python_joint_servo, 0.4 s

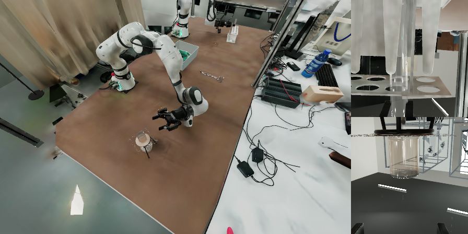R joints 9 60 -18 -78 -66 73 -47, 558 -838 218, -48 -87 15, 88 -48 0, 75. L joints 51 29 -9 -145 -150 100 -2, 532 820 121, 97 23 -4, -23 97 -5, 18. Camera 857 -1136 850, -30 50 -81, 87 50 -1
right.servo_j([0.159, 1.049, -0.314, -1.356, -1.150, 1.272, -0.813])
right.gripper.move(0.075)
left.servo_j([0.882, 0.503, -0.164, -2.522, -2.610, 1.739, -0.031])
left.gripper.move(0.018)

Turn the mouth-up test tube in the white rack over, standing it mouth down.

left.servo_j([0.885, 0.249, -0.189, -2.625, -2.631, 1.856, -0.126])
left.gripper.move(0.000)
